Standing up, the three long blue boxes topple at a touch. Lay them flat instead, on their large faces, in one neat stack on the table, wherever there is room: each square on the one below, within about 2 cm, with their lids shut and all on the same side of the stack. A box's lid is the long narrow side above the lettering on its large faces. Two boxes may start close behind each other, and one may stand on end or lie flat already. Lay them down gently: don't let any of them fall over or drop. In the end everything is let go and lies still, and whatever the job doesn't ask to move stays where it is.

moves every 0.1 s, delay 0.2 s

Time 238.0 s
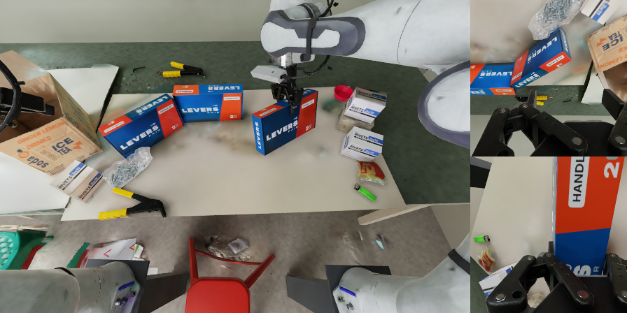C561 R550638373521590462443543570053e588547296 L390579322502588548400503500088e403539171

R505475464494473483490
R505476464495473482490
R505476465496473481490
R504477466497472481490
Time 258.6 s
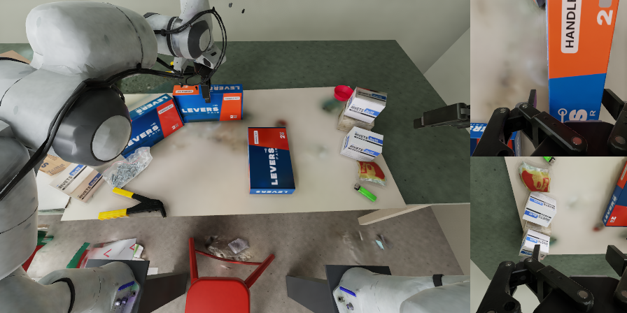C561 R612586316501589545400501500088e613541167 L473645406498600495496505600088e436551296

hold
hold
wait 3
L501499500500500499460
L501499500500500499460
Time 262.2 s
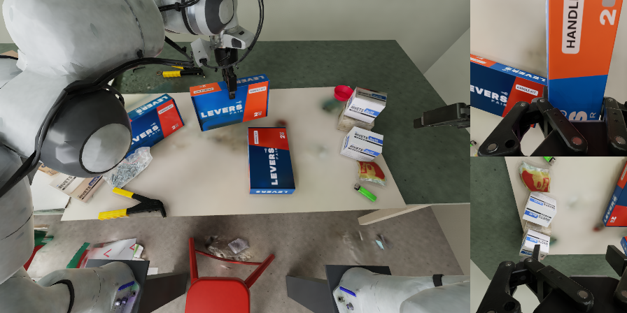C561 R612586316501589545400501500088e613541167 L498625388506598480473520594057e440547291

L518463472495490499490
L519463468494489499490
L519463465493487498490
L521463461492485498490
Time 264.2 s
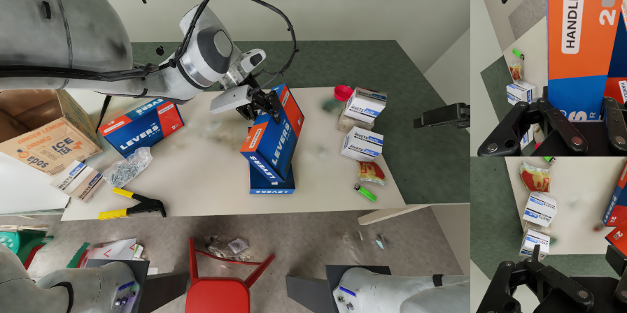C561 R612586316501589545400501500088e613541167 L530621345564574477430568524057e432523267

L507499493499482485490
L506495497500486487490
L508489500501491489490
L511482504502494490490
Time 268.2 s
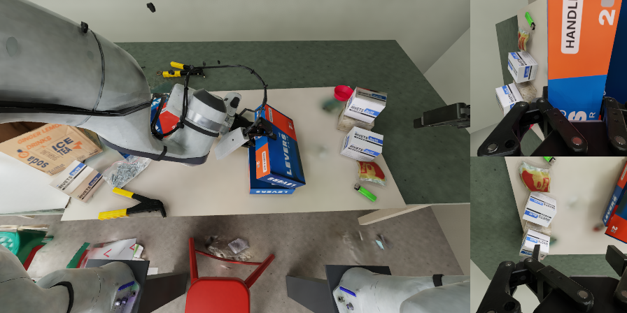C561 R612586316501589545400501500088e613541167 L531639342582557498443582500057e433524268

hold
hold
L500501501500500500531
L500501500501500500531
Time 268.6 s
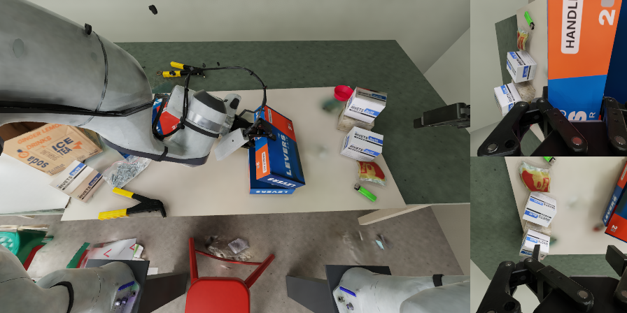C561 R612586316501589545400501500088e613541167 L531639342582557498443582499057e433524268

L500501500501500500531
L499502499500500500526
L497505498500500501513
L496507497
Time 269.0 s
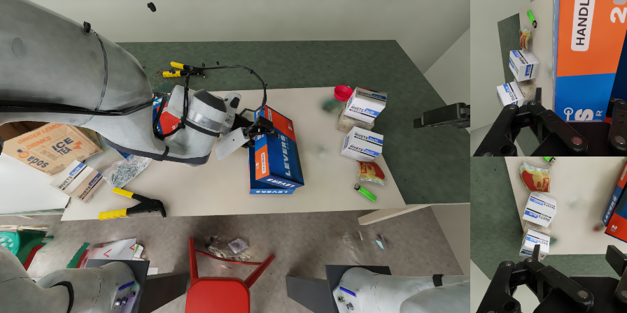C561 R612586316501589545400501500088e613541167 L532638343583556499444583499087e433524268

L496507497
L496507497
L496506497
L497506497
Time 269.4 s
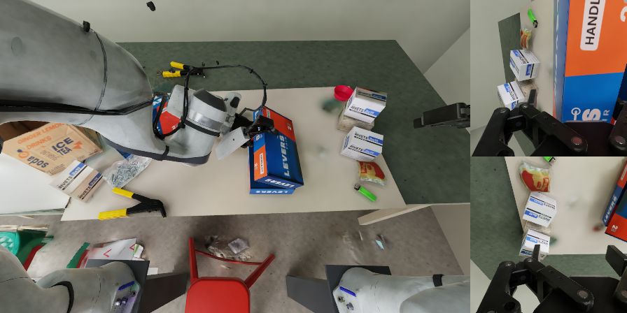C561 R612586316501589545400501500088e613541167 L531638343583556499444583500088e433524268

L498504497
L500503498
L500502498
L500513499
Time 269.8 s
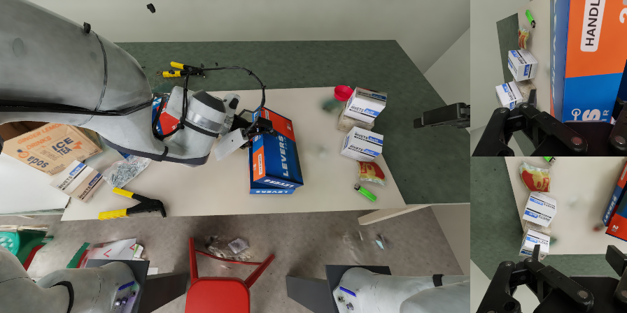C561 R612586316501589545400501500088e613541167 L530639343583556499444583500088e433524268

L500524499
L500532500
L502536501
L499530503
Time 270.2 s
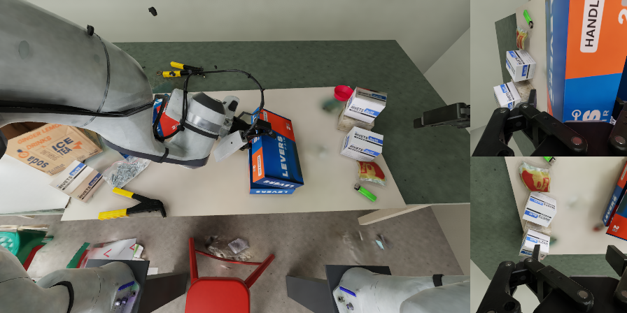C561 R612586316501589545400501500088e613541167 L529645341582557499443582500088e434525270

L497522505
L492511507
L487502508
L486497508
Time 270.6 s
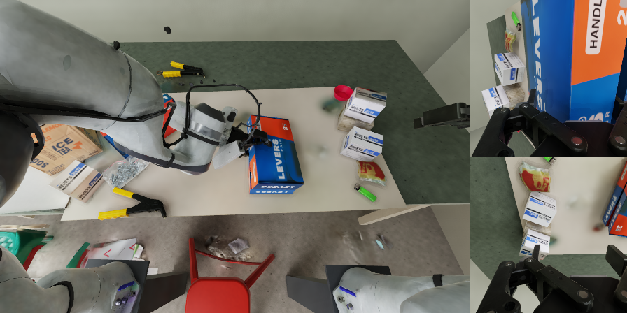C561 R612586316501589545400501500088e613541167 L527652340581558499442581499088e436528272

L484495507
L484494505
L485492504
L482490502
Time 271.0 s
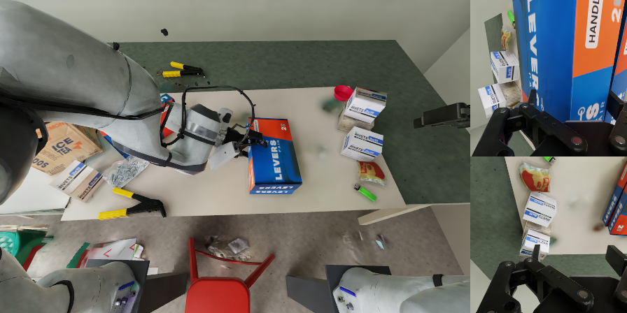C561 R612586316501589545400501500088e613541167 L523654342581558499442581499088e435528274

L479487502
L471478501
L462474498
L462461495
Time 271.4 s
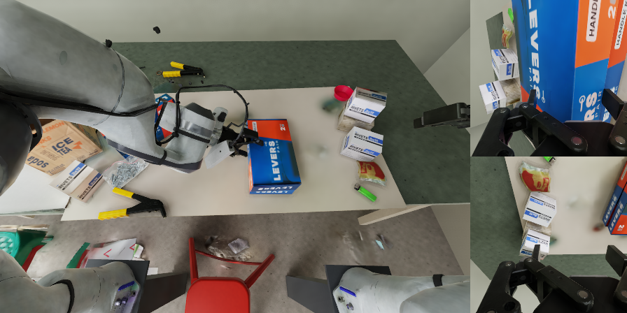C561 R612586316501589545400501500088e613541167 L520652344583556500444583499088e432526273

L465450492499503502500
L471445491498502502500
L476445490497502502500
L481463489497501502500
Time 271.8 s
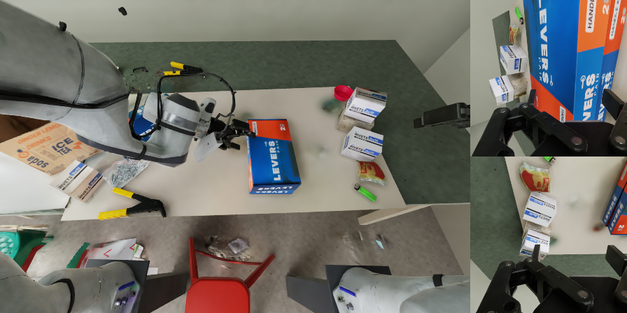C561 R612586316501589545400501500088e613541167 L512640345583555501445583501088e426521267

L484482489497501502500
L487497491497501503500
L489505492496502503500
L490506495496502503500
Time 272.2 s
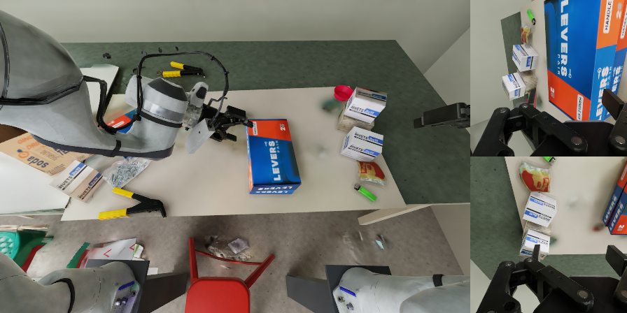C561 R612586316501589545400501500088e613541167 L510629344584555502445584501088e421517260

L491505496497502503500
L492503498498501502500
L495502499
L498500498
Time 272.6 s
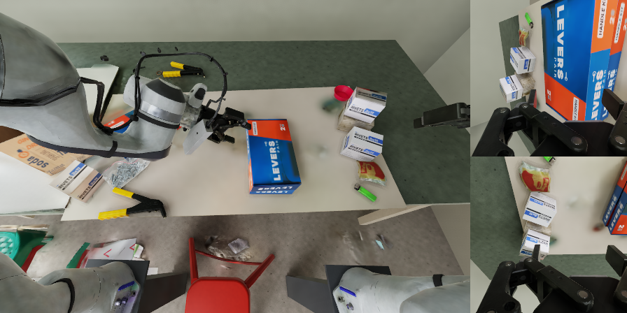C561 R612586316501589545400501500088e613541167 L508630343583556499444583500088e421516259

hold
hold
hold
hold
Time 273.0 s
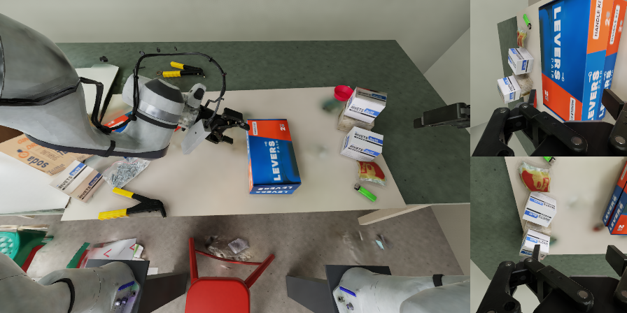C561 R612586316501589545400501500088e613541167 L507631342582557498443582500088e420516259

L486497502500503504500
L471496505500507508500
L470494507500506507500
L464491511501507507500
L462491511501508508500
L458492512501510510500
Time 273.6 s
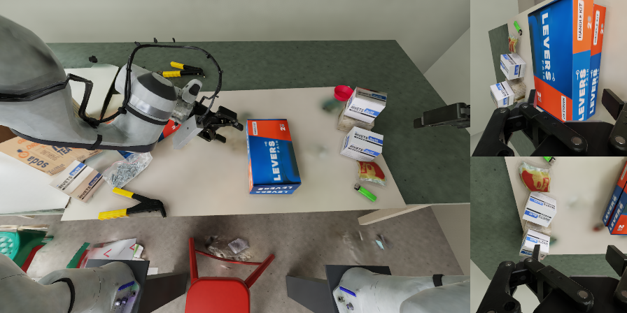C561 R612586316501589545400501500088e613541167 L497630343576564492436577505088e418515258

L470493512501507507500
L470492514502508507500
L469493514503509508500
L463492515503510510500
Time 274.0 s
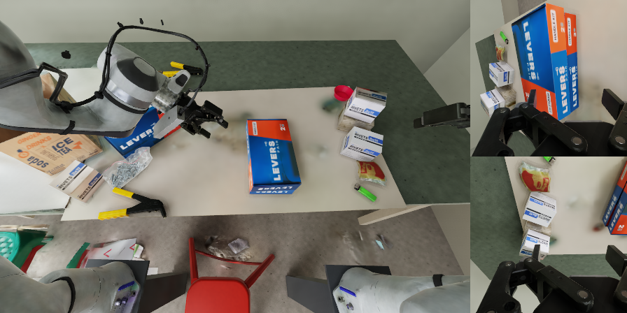C561 R612586316501589545400501500088e613541167 L485628345568572486429570511088e415515257

L472492514502507507500
L470491515503508507500
L468491514503509508500
L462491516504511510500
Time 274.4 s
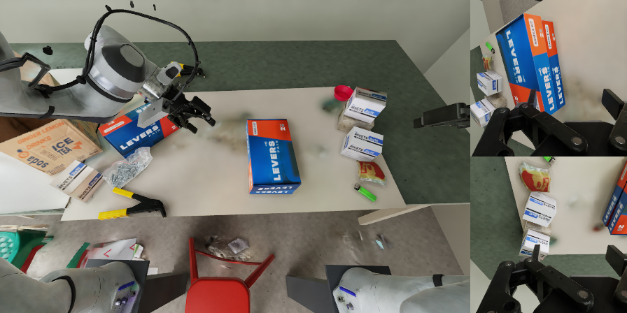C561 R612586316501589545400501500088e613541167 L475626347561577482425563518088e413514256

L472491515503508507500
L471491516503508506500
L468492515504509507500
L462492516505511509500
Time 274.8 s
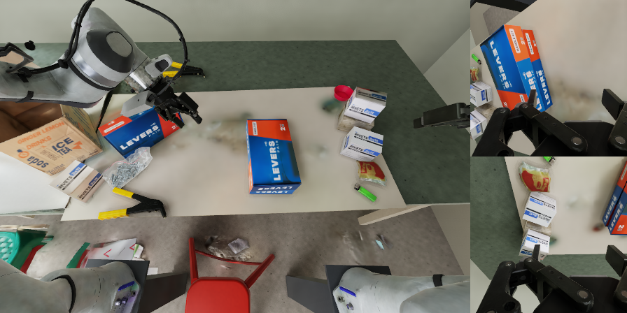C561 R612586316501589545400501500088e613541167 L464624350552583479421555527088e411514256

L471493515504509506500
L470492515505510506500
L467493516506512506500
L461493517507514508500
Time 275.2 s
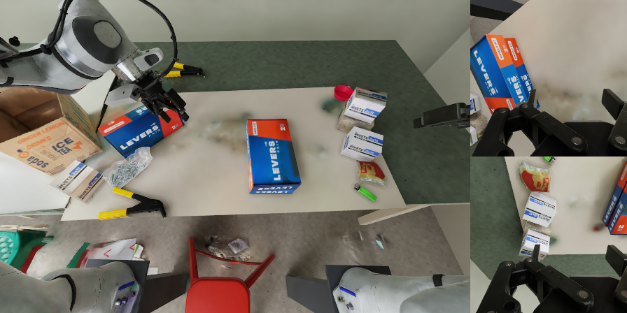C561 R612586316501589545400501500088e613541167 L451622352540589478418546535088e410514256

L471494515505512505500
L470494516506512505500
L467495516506513506500
L461495518507514507500
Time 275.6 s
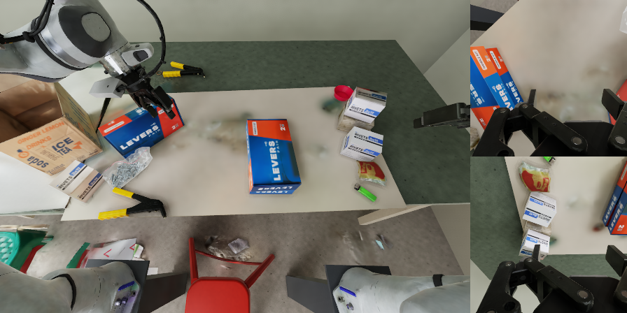C561 R612586316501589545400501500088e613541167 L441621355532592479418538543088e409514256

L471495515506512504500
L470495515506512504500
L467496516506513505500
L461497518507514507500
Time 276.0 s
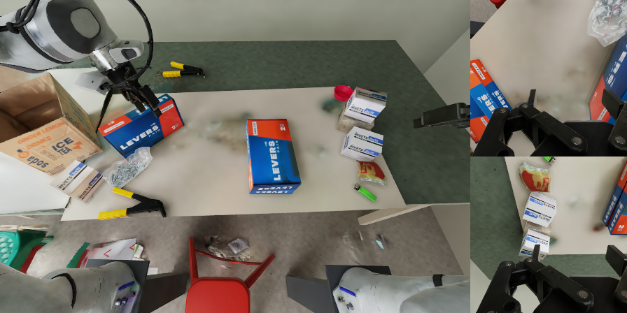C561 R612586316501589545400501500088e613541167 L428620358522596482420529553088e408514256

L471497516506512505500
L470499518507512505500
L470500519508513505500
L468502519509513505500
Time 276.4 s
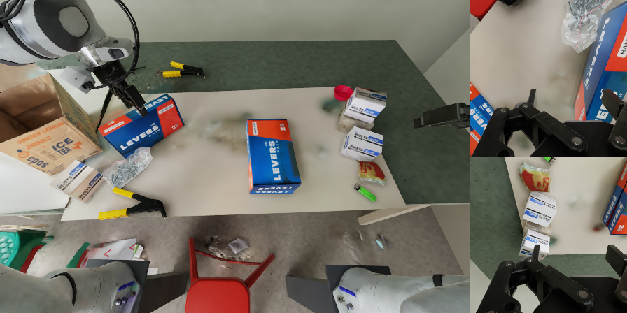C561 R612586316501589545400501500088e613541167 L419619360514598484423522560088e407514255

L470502517508512504500
L475504514507511503500
L481505512506510503500
L486505510506509502500
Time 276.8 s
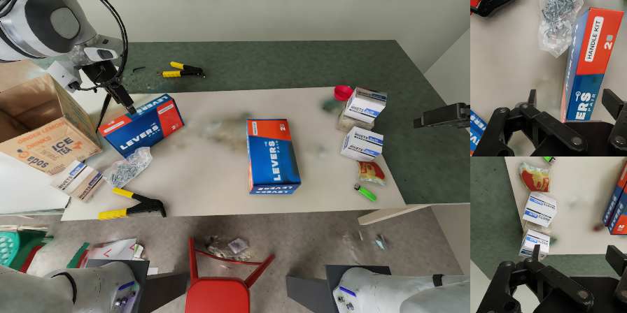C561 R612586316501589545400501500088e613541167 L408619364507599489427513567088e406514255

L490505509505508502500
L492505508504508501500
L492504507504508501500
L492503507504507501500
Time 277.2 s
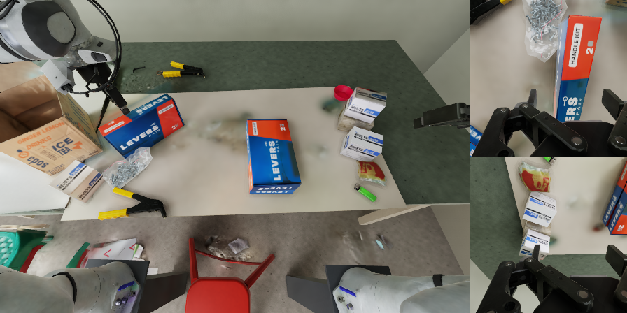C561 R612586316501589545400501500088e613541167 L403620365504600492430509571088e405514255

L492503508504507501500
L494503507504507500500
L497502506503506500500
L499502505503505499500
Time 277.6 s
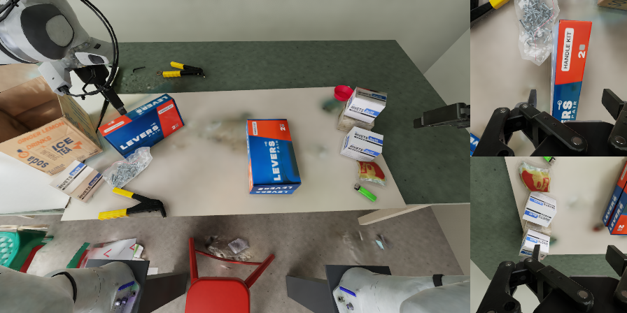C561 R612586316501589545400501500088e613541167 L401621366502600493432506573088e405514255

L501502505503505499500
L502501505503505499500
L502501505502505499500
L502501505502505499500
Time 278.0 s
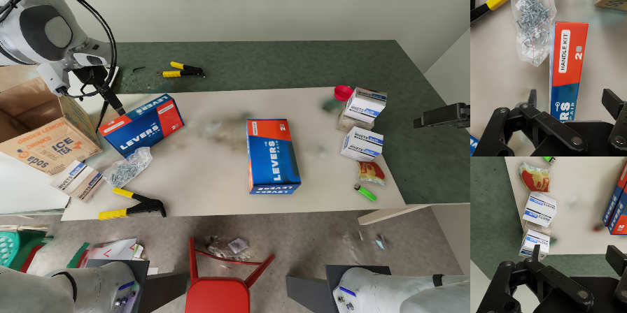C561 R612586316501589545400501500088e613541167 L400621366502600494432506573088e405514255

L502501505502504499500
L502501503
L502501502
L503501501
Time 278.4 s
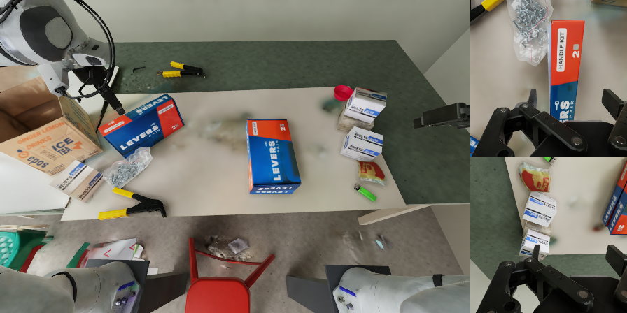C561 R612586316501589545400501500088e613541167 L400621367502600496435505576088e405514255

L503500501
L503500501
L503500501
L503500501
L503500501
L502500501
L502500501
hold
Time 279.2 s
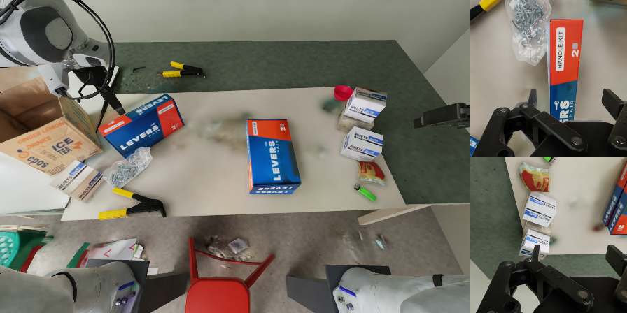C561 R612586316501589545400501500088e613541167 L400621367502600496435505576088e405514255

hold
hold
hold
hold
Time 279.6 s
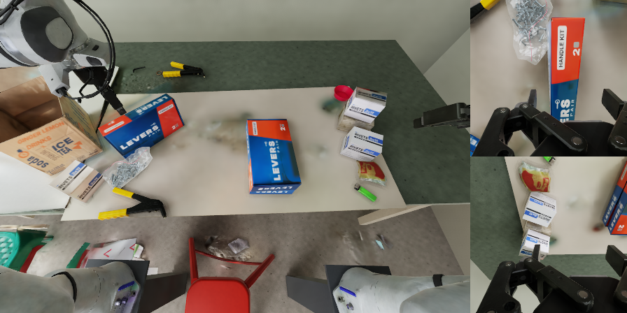C561 R612586316501589545400501500088e613541167 L401621367503600496435505576088e405514255

L507509507
L515517513
L520529518
L522538521
L516536519
L510535515498498502500
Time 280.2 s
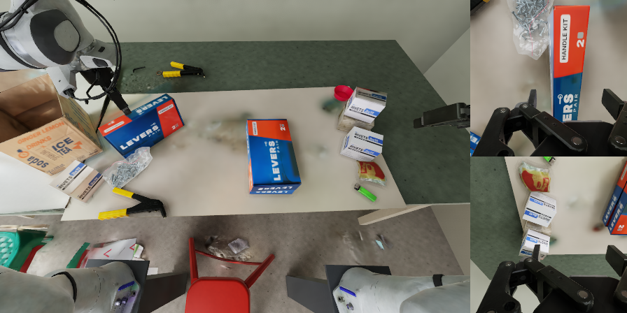C561 R612586316501589545400501500088e613541167 L406625369504600497436505577088e406514258

L505531513499498502500
L503527511499497502500
L502521509499497502500
L502519507
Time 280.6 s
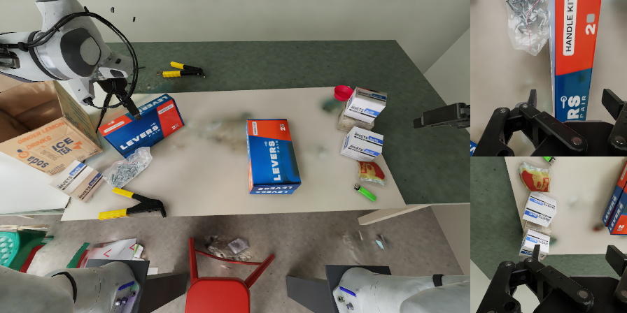C561 R612586316501589545400501500088e613541167 L408635372503600496436505577088e408517264

L502517506
L502516506
L502516505
L502516505
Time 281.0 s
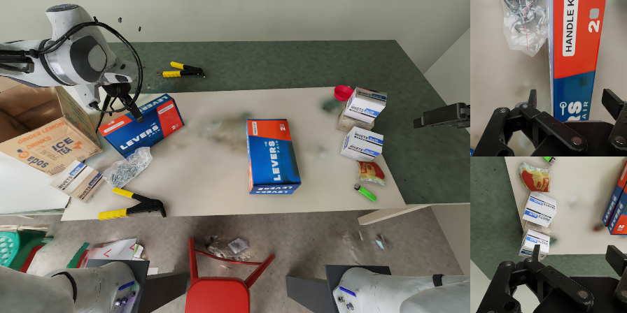C561 R612586316501589545400501500088e613541167 L408639372503600496436505577088e409518267

L502517504
L502517504
L502514503
L501511503
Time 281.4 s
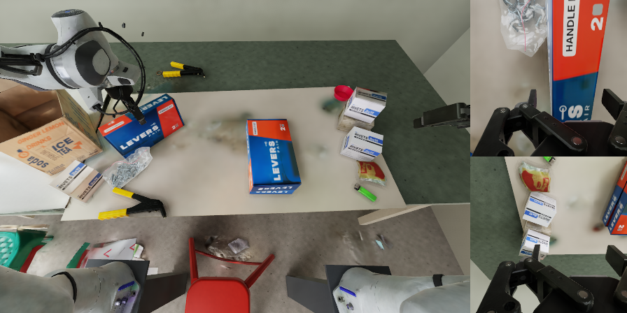C561 R612586316501589545400501500088e613541167 L408641373503600496436505576088e409519268

L501508502
L501506502
L501506502
L501506502
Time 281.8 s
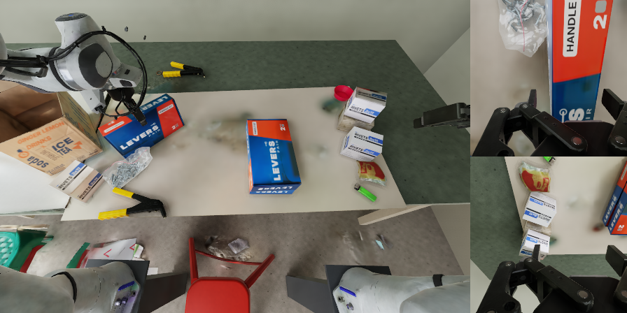C561 R612586316501589545400501500088e613541167 L408643373503600496435505576088e410519269

L501506502
L501505502
L501503502
L501500502
L500498502
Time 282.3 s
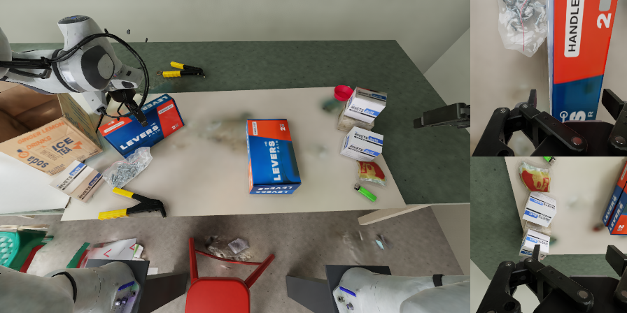C561 R612586316501589545400501500088e613541167 L409644373502600495434505575088e410520270

L499497502
L498498501
L498499500
L498500499
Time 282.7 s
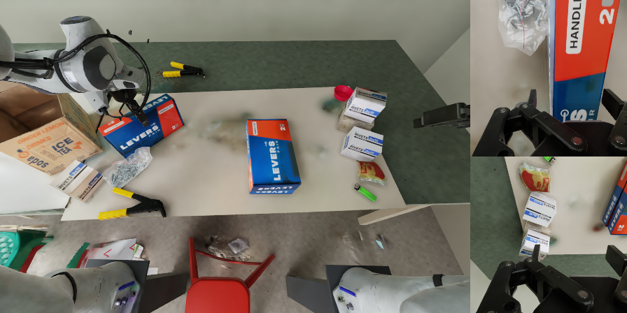C561 R612586316501589545400501500088e613541167 L409644374502600496434505575088e410520270

hold
hold
hold
hold
